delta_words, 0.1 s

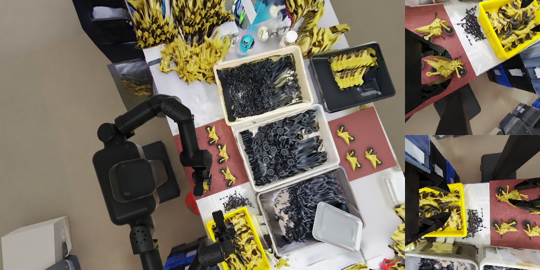R 107 1364 -357, 0 100 0, 95 0 32, 57. L 3 1457 -138, 4 92 -39, -99 9 12, 50. Camera 1511, 0 100 9, 100 0 0

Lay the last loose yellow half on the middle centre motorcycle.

R right 0 tipaway 0 open 1 L down 7 near 2 ccw 1 close 12
